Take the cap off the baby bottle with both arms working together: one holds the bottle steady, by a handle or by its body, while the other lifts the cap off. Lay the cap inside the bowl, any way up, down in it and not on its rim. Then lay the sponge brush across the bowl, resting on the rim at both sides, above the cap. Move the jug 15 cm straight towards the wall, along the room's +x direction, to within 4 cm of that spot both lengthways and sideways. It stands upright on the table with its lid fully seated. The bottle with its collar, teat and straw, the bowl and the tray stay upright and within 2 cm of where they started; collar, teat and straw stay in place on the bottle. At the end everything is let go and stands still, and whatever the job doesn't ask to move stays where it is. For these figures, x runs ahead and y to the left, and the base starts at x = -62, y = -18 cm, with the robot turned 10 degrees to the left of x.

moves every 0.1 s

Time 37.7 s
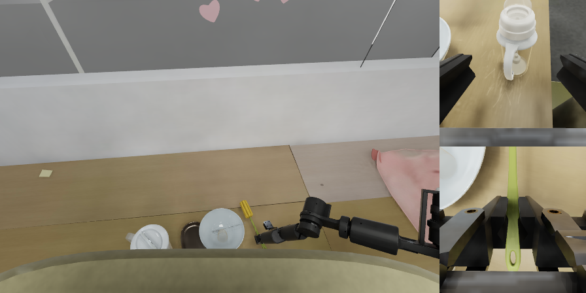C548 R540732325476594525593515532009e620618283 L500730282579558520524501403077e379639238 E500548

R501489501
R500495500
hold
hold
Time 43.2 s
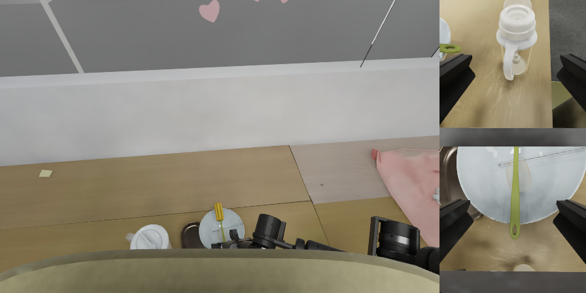C548 R506724317479592534597515520075e592630271 L500730282579558520524501403077e379639238 E500548

R503491496
R501497499
hold
hold
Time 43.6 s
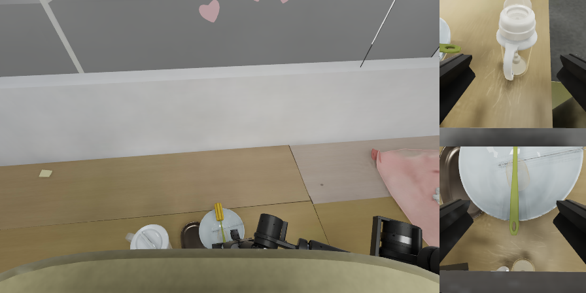C548 R507721316479592534597515520075e593630271 L500730282579558520524501403077e379639238 E500548

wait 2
L500497504500499499500e500500498
L501487514501497496500e499500497
L502474526503496492500e498500495
L500462537504494489500e497499494
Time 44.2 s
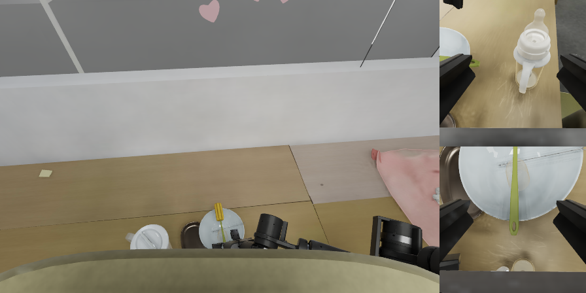C548 R507721316479592534597515520075e593630271 L501721290583550525529501404077e379639236 E500548

L496452544505494488500e496499492
L490444547506494486500e495498491
L483439546509496487500e495498489
L476436541508497487500e495497487
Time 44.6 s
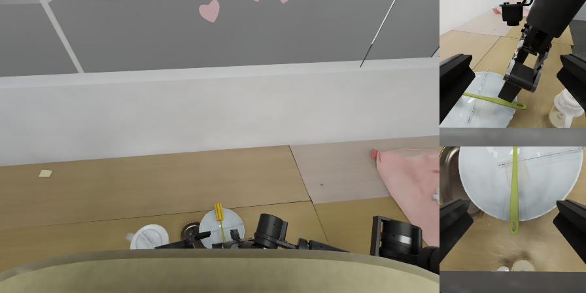C548 R507722316479592534597515520075e593630271 L496696310589529536537502407077e377638232 E500548

L470440531509499490500e494497486
L463446523508501493500e494496485
L458457513507503497500e495496485
L457469501505505501500e496496484
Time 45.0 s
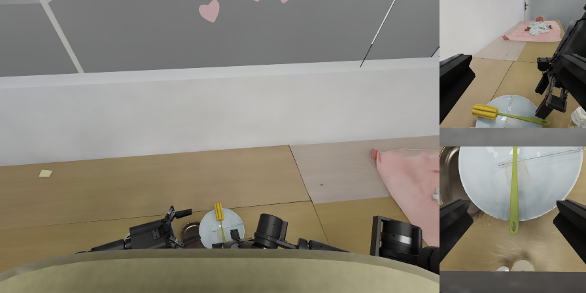C548 R507722316479592534597515520075e593630271 L479674319592517536535508407077e374636226 E500548

L453484495502505505500e497496483
L452497488500505509500e498495483
L450508483497503513500e498495483
L449517480494502515500e499495484
